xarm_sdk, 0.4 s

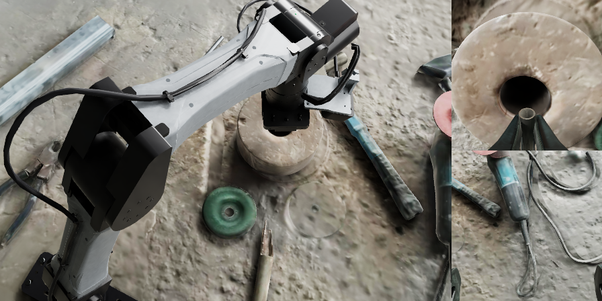R 275 -277 295, 46 1 -89, -3 -100 -2, 98. L 388 69 101, 8 -4 -100, -90 -43 -6, 11. Camera 54 6 804, 32 16 -93, 44 -90 0
right.set_servo_cartesian([275.0, -277.2, 295.2, -178.7, -27.2, -2.1])
right.set_gripper_position(850)
left.set_servo_cartesian([387.5, 68.8, 101.3, -176.7, -3.9, -64.5])
left.set_gripper_position(97)

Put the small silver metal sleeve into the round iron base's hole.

left.set_servo_cartesian([390.6, 71.0, 93.5, -176.6, -3.4, -63.5])
left.set_gripper_position(0)
